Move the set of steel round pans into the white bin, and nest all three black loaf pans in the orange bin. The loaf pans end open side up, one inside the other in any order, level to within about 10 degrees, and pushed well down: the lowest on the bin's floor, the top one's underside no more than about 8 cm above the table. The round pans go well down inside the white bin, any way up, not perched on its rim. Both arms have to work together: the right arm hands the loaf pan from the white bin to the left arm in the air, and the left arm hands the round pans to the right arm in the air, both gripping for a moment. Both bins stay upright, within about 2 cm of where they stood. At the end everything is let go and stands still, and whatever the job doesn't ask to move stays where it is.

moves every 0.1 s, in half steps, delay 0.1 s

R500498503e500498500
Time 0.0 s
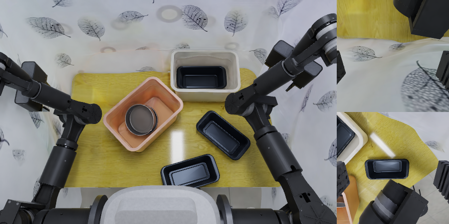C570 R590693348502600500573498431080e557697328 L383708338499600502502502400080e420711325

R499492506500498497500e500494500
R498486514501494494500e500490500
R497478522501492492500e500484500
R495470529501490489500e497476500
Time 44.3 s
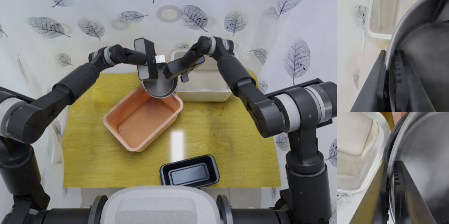C570 R501729374471594517414482453004e552620292 L486718382539583540513538408005e421615288

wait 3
L500502500500500500532
L500500500500500500532
L500500500500500500520
hold
hold
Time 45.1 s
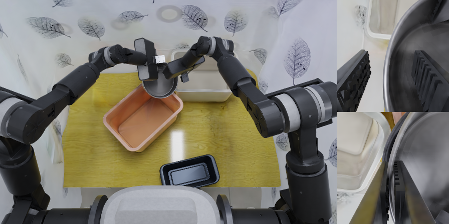C570 R501729374471594517414482452004e552620292 L486718382539583540513538408036e421614287

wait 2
L496492495
L494484492
L483464485
L476452476
L457448468494500505500e472466461
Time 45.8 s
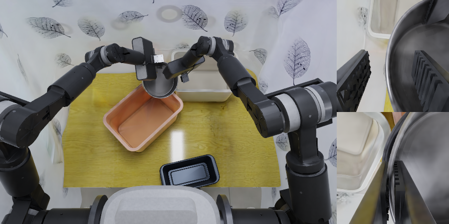C570 R501729374471594517414482452004e552620292 L484712379539583539513538408036e419611283

L442454462489500512500e476468460
R513502507500502500497 L420474461482500519500
R528502516498504501497 L404498456477500526500
R560504537497508500497 L391516459471498531500
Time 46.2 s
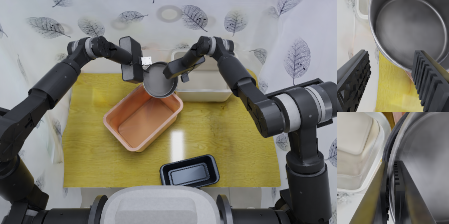C570 R502729375471594517414482453004e553620293 L470708370530591528508527404036e417607277

R586506554497512500497 L385526456466498535500
R610508568497516500497 L399526463471500531500
R624508575497516500497 L415524470476500527500e491512527
R617508573498516501497 L443518479484500518500e480508526
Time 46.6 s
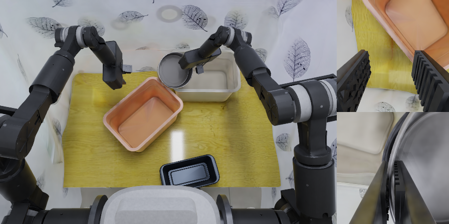C570 R523730388473595517409481462004e562623300 L446713360504600504505504400036e420608279

R606508566498516501497e538530538 L468510489491500507500
R575508545497510500497e517524525 L485504494495500504500
R548506528 L496500501
R520502512 Le481498508
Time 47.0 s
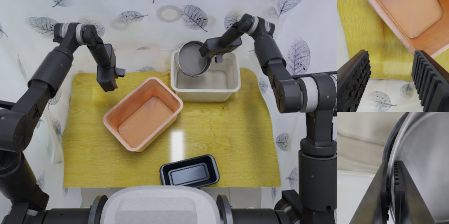C570 R539731398475595518407481469004e569627306 L442714358501600500504500400036e418609281

R505502503 Le481498508
hold
hold
hold
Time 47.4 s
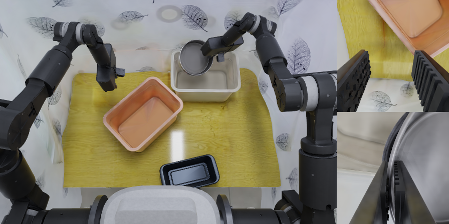C570 R540731399475595518407481469004e569628307 L442714358500600500504500400036e416609282

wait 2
R501514502
R501532502
R500566500
R497592500
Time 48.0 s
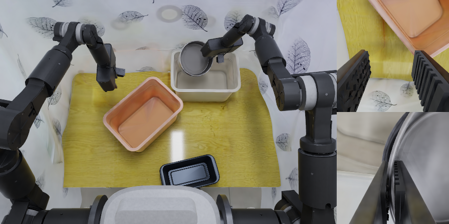C570 R540737400475595519407481469004e570631309 L442714358500600500504500400036e416609282

R498606497
R499610496
R501612494e496554534
R501612494e496558534
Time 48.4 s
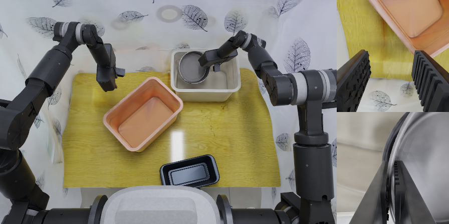C570 R540756400474595519407481469004e570639315 L442714358500600500504500400036e416609282

R501602494
R499590493
R499558496
R500530497
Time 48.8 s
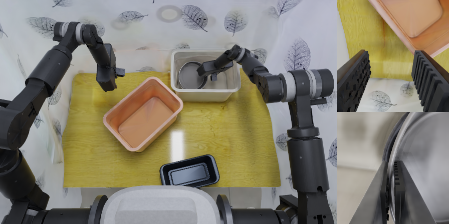C570 R540777399475595518407481469004e570649321 L442714358500600500504500400036e416609282

R500510500
hold
hold
hold
R500500500501502502533
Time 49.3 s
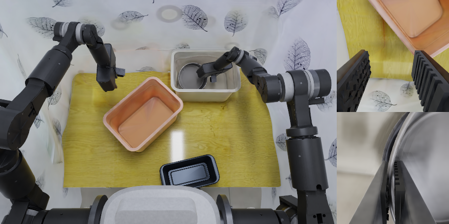C570 R540778399475595518407481469004e570651322 L442714358500600500504500400036e416609282

R500500500501502502533
R499500498500500500520
hold
hold
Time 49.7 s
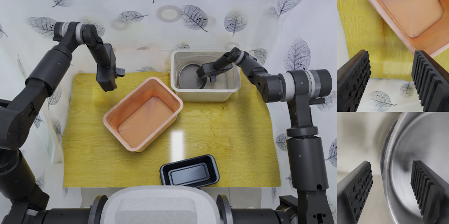C570 R540778399474595518407480470036e570650322 L442714358500600500504500400036e416609282

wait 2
R500490500
R500480500
R501454502
R501432502
R500410503
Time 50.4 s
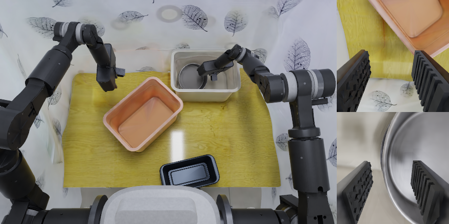C570 R540769399474595518407480470036e570645319 L442714358500600500504500400036e416609282

R500398503
R498400494503496500500
R495408484501490502500
R486432450500478503500
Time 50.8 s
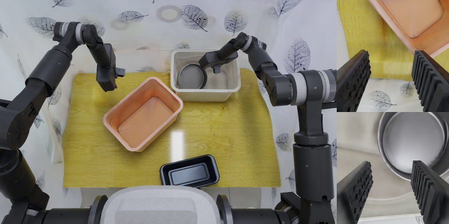C570 R539750397473595517408480467036e570634312 L442714358500600500504500400036e416609282

R479454422500468503500
R470478391498460504500
R466490377498452504500
R461494367497450505500
